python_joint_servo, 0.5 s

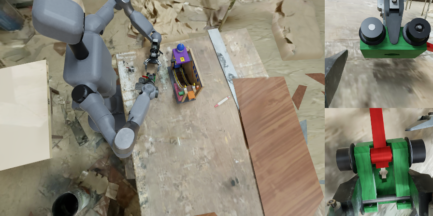R joints -135 -37 85 122 -4 13 -22, 336 27 60, 4 70 -72, 19 70 69, 47. L joints -12 -30 79 -91 -75 -28 63, 347 67 64, -17 -98 -12, -98 16 11, 87. Camera 379 -507 1088, 3 26 -96, 100 -8 1
right.servo_j([-2.352, -0.647, 1.481, 2.136, -0.066, 0.233, -0.387])
right.gripper.move(0.047)
left.servo_j([-0.202, -0.515, 1.381, -1.590, -1.315, -0.491, 1.105])
left.gripper.move(0.087)

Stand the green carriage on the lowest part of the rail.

right.gripper.move(0.002)
left.servo_j([-0.160, -0.531, 1.337, -1.620, -1.279, -0.466, 1.057])
left.gripper.move(0.088)
